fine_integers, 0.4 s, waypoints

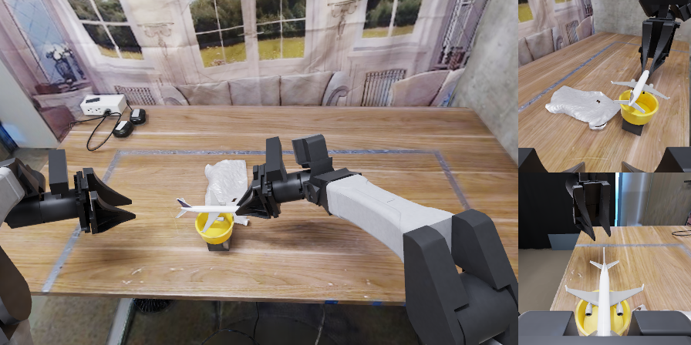R 436 73 133, -1 96 -28, 100 0 -2, 12. L 427 318 142, 45 -85 -28, -89 -46 0, 40. Camera 40 18 669, 69 2 -72, 2 -100 -1
43575,7253,13317,-14188,-13966,-10434,1223,42719,31823,14183,18101,-10989,13549,4026

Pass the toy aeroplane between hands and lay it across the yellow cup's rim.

43347,7237,13365,-14041,-13947,-10403,0,42618,32037,13517,18149,-10719,13427,3991
